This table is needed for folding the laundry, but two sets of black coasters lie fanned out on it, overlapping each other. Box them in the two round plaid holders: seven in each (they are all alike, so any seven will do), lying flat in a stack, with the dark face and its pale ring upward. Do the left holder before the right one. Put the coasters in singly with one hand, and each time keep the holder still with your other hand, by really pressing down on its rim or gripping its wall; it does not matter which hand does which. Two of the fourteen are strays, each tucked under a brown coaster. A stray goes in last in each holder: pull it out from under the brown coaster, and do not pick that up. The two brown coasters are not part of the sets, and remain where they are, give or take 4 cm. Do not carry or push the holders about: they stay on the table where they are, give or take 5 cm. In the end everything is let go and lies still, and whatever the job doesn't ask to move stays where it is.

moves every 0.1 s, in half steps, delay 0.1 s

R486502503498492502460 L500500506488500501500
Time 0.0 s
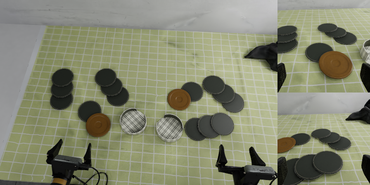C564 R589694289509524597600499491100 L445700296515532594599498484100

R474502505496484502460 L503500510478500503500
R455504511490474505460 L505496520468500504500
R443500513488468507460 L505492526466500504500
R431496518486464507460 L508494538460498502500
R423494520484462509465 L511496547456498502500
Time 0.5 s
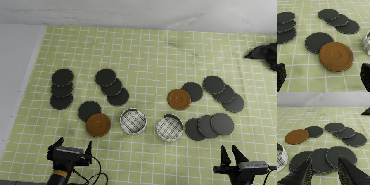C564 R582697290493532594600501507027 L446702298514551585599498485100

R417494521484462509481 L513498559456498502500
R413494523484464509500 L516498567458498502500
R437492518490474507500 L513500553470498502500
R437492520492478506500 L513500557472498502500
R429494520492478506500 L514502565472496502500
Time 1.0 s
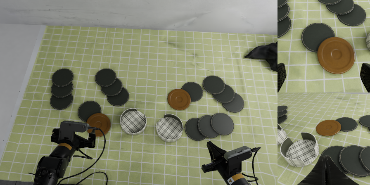C564 R567698293469543585595507531000 L448702308511572568599497487100

R419496521492476506500 L516502575470496502500
R415494523494478504500 L519502581472494500500
R413496523498482504500 L519506583474494501500
R413496525500484502500 L519506583474494501500
R441494521504490500500 L513504561482496501500
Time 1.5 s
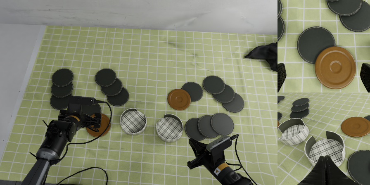C564 R549699296453549573587514547000 L451704324508586550599496490100

R441494519506492498500 L513502561484494501500
R431496518508492498500 L516504569484494501500
R419498521508492498500 L519504581482492501500
R441496519508494500500 L515504561488494501500
R439498519510496497500 L515504559490492501500
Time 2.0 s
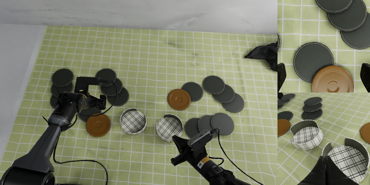C564 R535700299449550570584513553000 L454705339505592539600496495100

R431502520510496497500 L516504567490492501500
R419504523512498497500 L519504581488490501500
R443502519510500497500 L513502561490492503500
R447508519510500495500 L513502559492492502500
R445518519510500493500 L516502567494492502500
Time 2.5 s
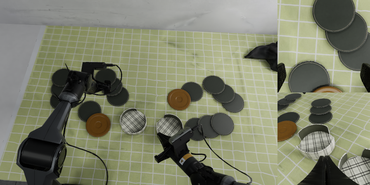C564 R521703302448548570583508555000 L457706353503595532600497500100

R437524522510502493500 L519504581496490500500
R453516517508502496500 L513504559496492500500
R465514514508502496500 L513504559498492500500
R471516514506502496500 L516504567500492500500
R471520516506502494500 L519506581502492500500
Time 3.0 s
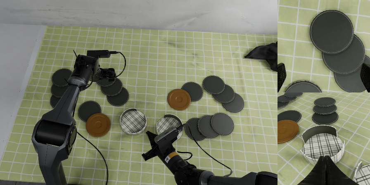C564 R511708305451549572584503555000 L459708367500595530600498505100

R477514511506502496500 L515506559502494500500
R486504509506500498500 L513516551500492502500
R494498506 L511524547500492502500
R498496504 L511528547500494500500
R498494504 L508526540498494500500
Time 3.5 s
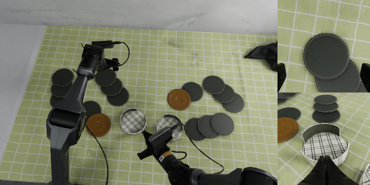C564 R508711306452549573584501554000 L462711379498595531600499509100

R496494504 L508516528
R496494504 L505514518
R496494504 L505514512
R496494504 L505514510500498500500
R496494504 L505514510500496500500
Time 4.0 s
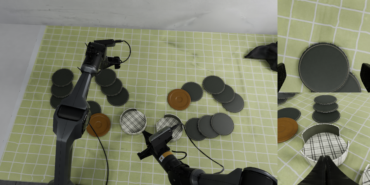C564 R508711306452549573584501554000 L463717385498596529599499511100

R496496504 L505512512
R498496502 L505510510500498500500
L504510508498498502500
L502506506
L502500504500498500492
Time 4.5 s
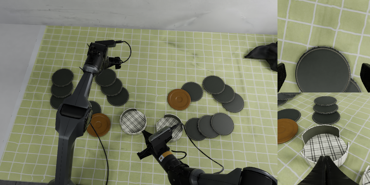C564 R508711307452548573584501554000 L463720386497596528599500512100

L502498502500498500493
L502496502
L504496502
L502496502
L502494502
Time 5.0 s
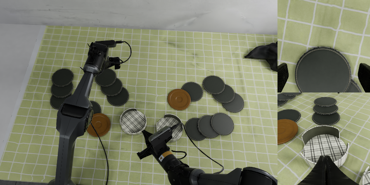C564 R508711307452548574584500554000 L463721386496596527599500512093

L502494502502498500505
L502496502502498500505
L502496502
L504496502
L504496502
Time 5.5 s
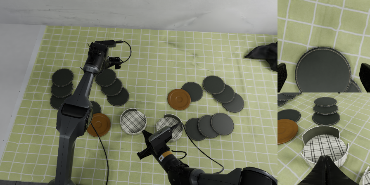C564 R508710307452548574584500554000 L463721386496596527599500513097

L504496502
L502496502
L502496502
L502496502
L502496502
L502496502
L502496502
L502496502
L502496502
L502496502
L502496502
L500496502
hold
L500496502
L500496502
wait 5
R494508506500500500505 L498514506498500498500
R487516511 L497532512
R483520515 L495548516496502498500
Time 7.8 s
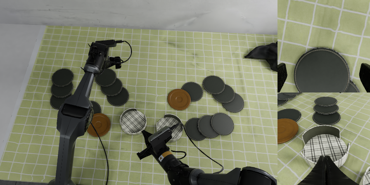C564 R507711307452548573583499555000 L464721387496596528599500513097

R483520517 L493560516494502496500
R485520517 L493554512492500496500
R487522519 L494544504492500496500
R489524517 L498530494492500498500
R493524514 L499520488494502498500
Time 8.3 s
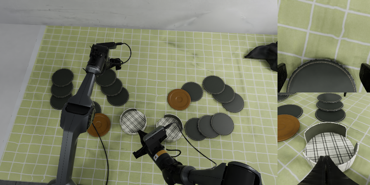C564 R504717308452548573583498556000 L463730390497596526599500514097

R497516512 L499514488
R499506510 L501512484
R500500508 L503502484
R502498508 L503502484
R502498508 L505502484
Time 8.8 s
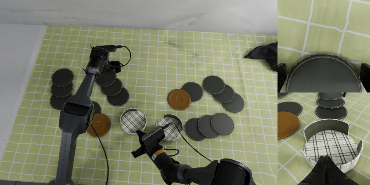C564 R503719309452548573583498556000 L462732387497597524599500513097

R502498508 L505502484
R502498508 L505502488
R502500506 L505502490
R502500506 L506500492
R502498506 L506502492498500498495
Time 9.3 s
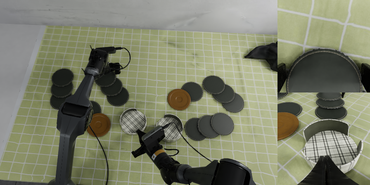C564 R503719309452548573583498556000 L462732385497597524599500513098

R502498506 L504502494496500498495
R502498506 L504502496498500498490
R500498504 L504502496498500498495
L504502496498500498495
L504502496498500498495
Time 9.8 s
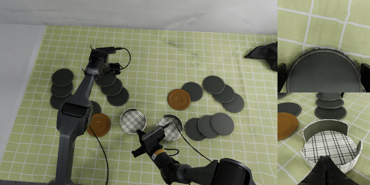C564 R503719310452548573583499556000 L462731385497597524599500513097

L504502496498500498505
L504502496
L504502496
L502502496
L502502496
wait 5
R502504500
R502512498
R504520496
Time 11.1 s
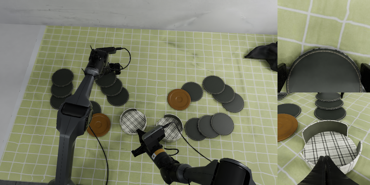C564 R503719310452548574584500555000 L463731385498597524599499513097

R504526494
R505526490
R505528486
R509534483
R511542481496498494500
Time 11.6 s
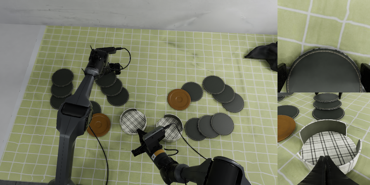C564 R503721311452544576585501553000 L463731385498597524599499513097

R513546479494496492500
R513546479491496490500
R513546479489496489500
R513546479489496487500
R513548479489496487500
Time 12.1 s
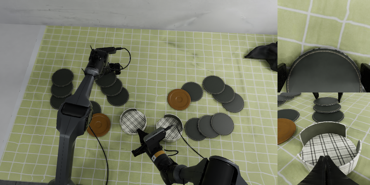C564 R503721311451541577585502553000 L463731385498597524599499513097

R513548479489496487500
R513550479489496487500
R515550479487496485500
R515550477487496485500
R513552477487496485500
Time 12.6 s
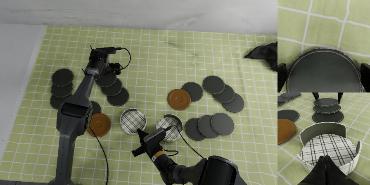C564 R503721311451540578585502553000 L463731385498597524599499513097

R513550477487496487500
R515552477487496487500
R515554477487496485500
R515554477487496485500
R515554477485496485500
R515554477485496485500
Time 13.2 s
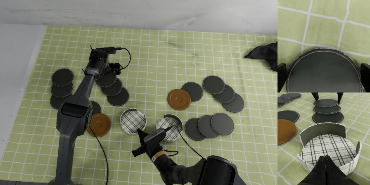C564 R503721311451539578585502553000 L463731385498597524599499513096

R515554477485496485500
R515556477485496485500 L500490500
R515556477485496485500 L500482500
R515556477485496485500 L506462494506500502500
R515556475485496485500 L510444491516502501500
R515558475485496485500 L521418481532506502500
R515558475485496485500 L529400474542508504500
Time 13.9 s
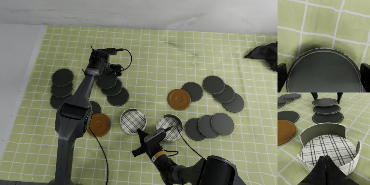C564 R503721311451538578585502553000 L464729381498598522599499512096

R517558475485496483500 L536410468542510504500
R517558475485496483500 L540426464538510502500
R517560475485494483500 L542442458532508502500
R517560475485494483500 L527460476524504501500
R517560475485496483500 L531470474520504499500
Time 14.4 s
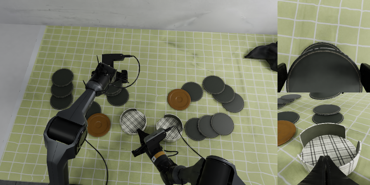C564 R503721311451538578585502553000 L473714369498590543600500505096

R515560475485496483500 L536478464518506499500
R517562475483496483500 L541480452516506499500
R517562475483496483500 L536480470514506499500
R517562475483496483500 L538482470516506499500
R517562475483496483500 L542482462516508499500
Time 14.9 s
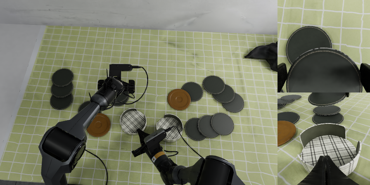C564 R503721311451537579585502553000 L480713358499588548600500501096

R517562475483496483500 L545484449516508499500
R517562475483496483500 L538482468514506497500
R517562475483496481500 L540482468514506497500
R517564473483494481500 L544484462514506497500
R517564473483494481500 L547486451514508497500
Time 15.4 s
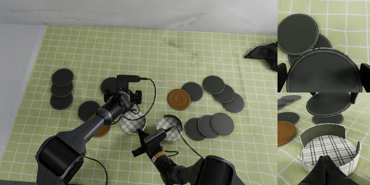C564 R503721311451537579585502552000 L488712347500585553600501497096

R517564475483496483500 L540486466514506495500
R517564473483496481500 L535486474512506495500
R517564473483494481500 L533486476510506495500
R517564473483494481500 L531488478510506497500
R517564473483496481500 L529488480510504497500
